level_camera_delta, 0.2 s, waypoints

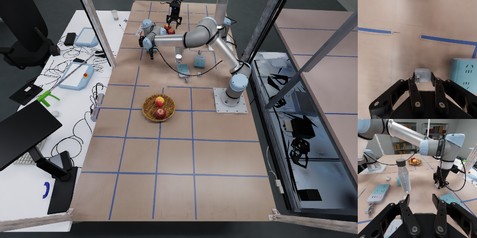R -27 816 1413, -16 50 -85, -98 0 19, 68. L -221 998 1233, 0 100 0, -13 0 99, 46. Camera 1024, 3 87 49, 100 -4 0

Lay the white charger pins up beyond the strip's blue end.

R503500502500500500499 L500506500500500500460
